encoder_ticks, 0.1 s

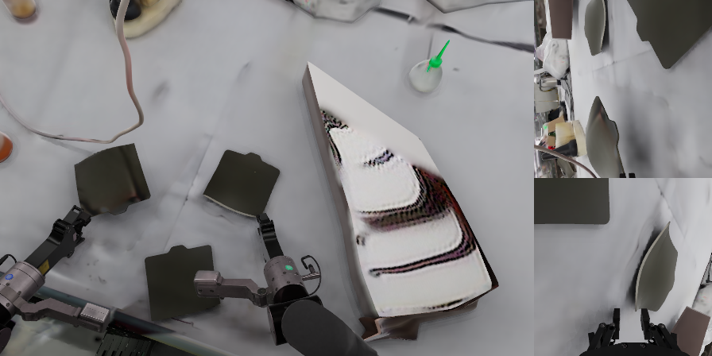R joints -1 26 -49 -112 -76 43 42, 391 -59 27, 75 14 -64, 63 12 77, 25. L joints 29 53 5 -103 49 -12 -1, 407 283 49, 80 -41 -44, -39 20 -90, 4. Camera 152 5 875, 37 -8 -92, -5 -100 7
2040,2339,1486,771,1188,2534,2524,25,2377,2649,2100,876,2609,1914,2032,4

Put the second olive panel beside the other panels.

2040,2339,1486,771,1188,2534,2524,25,2405,2617,2104,899,2664,1883,2185,0
